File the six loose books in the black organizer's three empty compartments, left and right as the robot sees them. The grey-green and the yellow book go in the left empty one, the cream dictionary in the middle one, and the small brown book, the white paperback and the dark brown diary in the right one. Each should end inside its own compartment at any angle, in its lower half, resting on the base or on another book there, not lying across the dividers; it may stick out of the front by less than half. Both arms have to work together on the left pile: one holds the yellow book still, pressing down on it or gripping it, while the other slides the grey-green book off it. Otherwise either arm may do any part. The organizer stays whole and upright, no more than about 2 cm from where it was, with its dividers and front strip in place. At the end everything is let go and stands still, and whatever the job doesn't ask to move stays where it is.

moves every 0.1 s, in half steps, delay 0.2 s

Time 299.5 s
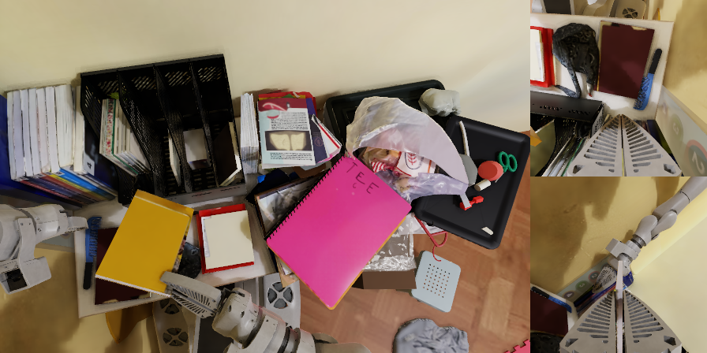C572 R459647251414483547542423549011e598622174 L405671278504598520405510470000e437516230

R497424558481520527490e473536473
R495424558479522527490e465544468
R492432552475520527490
R492430556477520527490
R489430558477520525490
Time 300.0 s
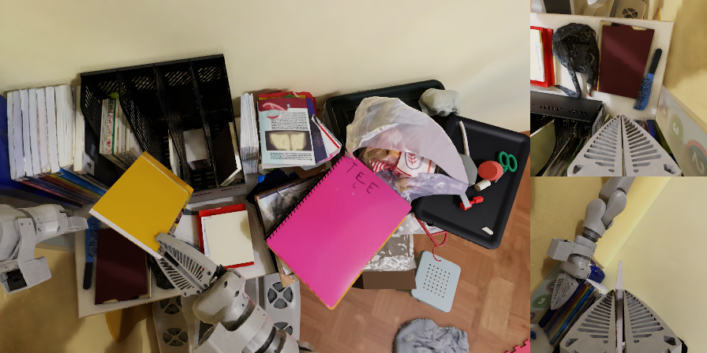C572 R459628267430476567567446551011e592629170 L405671278504598520405510470000e437516230

R487430559477520525490
R485436557475520525490
R483442557475520523490
R483450557473518523490
R483456559471518521490e340560505
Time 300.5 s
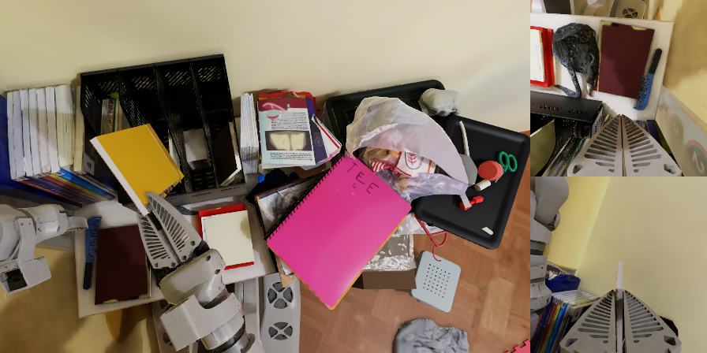C572 R457614284451482585586476545011e569646168 L405671278504598520405510470000e437516230

R479468557471518519490e323544512
R478478555469518517490
R476500555467518513490
R470516553465516510490
R468532543468512505490
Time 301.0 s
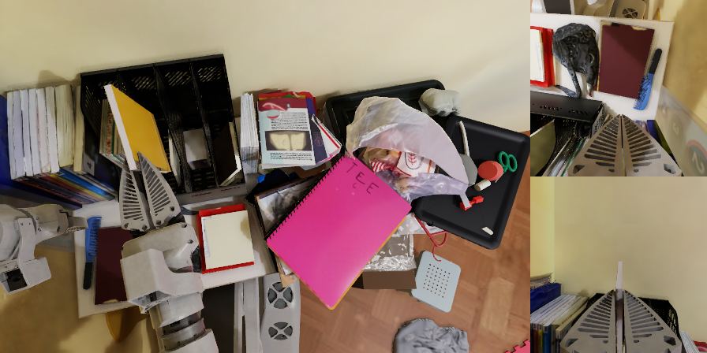C572 R454611297466500594594497534011e535655170 L405671278504598520405510470000e437516230

R472542539472510501490
R479538531478506499490
R481544523482504499490
R485556521486504499490
R485562519488504499490
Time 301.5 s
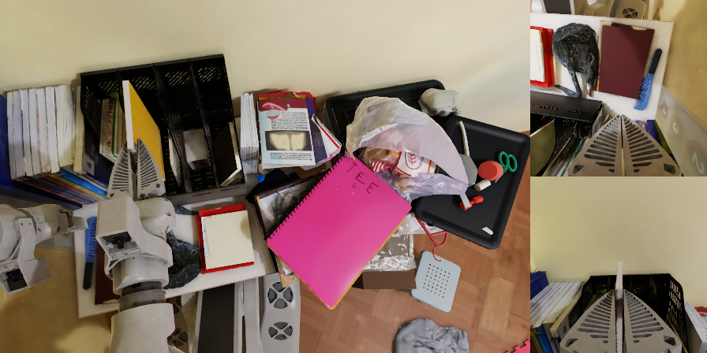C572 R448622307476524594597505524011e506650175 L405671278504598520405510470000e437516230

R491564514494502504490
R496566510502500506490
R500562504504498506490e555524480
R502566500504498506490
R508566502504502508490
